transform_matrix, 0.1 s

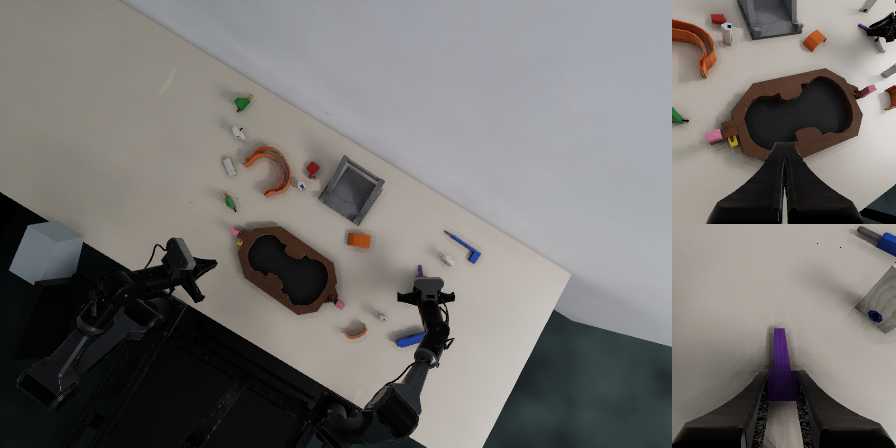R 469 -335 16, 51 29 -81, 50 -87 0, 19. L 229 185 253, 52 -46 -72, -42 -87 25, 0. Camera 399 -84 1314, 7 5 -100, 50 -86 -1
right matrix: 0.700 0.502 0.508 0.469 0.408 -0.865 0.292 -0.335 0.586 0.003 -0.810 0.016; gripper: 0.019
left matrix: 0.748 -0.417 0.516 0.229 -0.171 -0.873 -0.457 0.185 0.641 0.253 -0.725 0.253; gripper: 0.000

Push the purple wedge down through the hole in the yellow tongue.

right matrix: 0.724 0.467 0.508 0.473 0.354 -0.883 0.309 -0.321 0.593 -0.044 -0.804 0.026; gripper: 0.000
left matrix: 0.716 -0.482 0.504 0.232 -0.270 -0.858 -0.436 0.200 0.643 0.176 -0.745 0.245
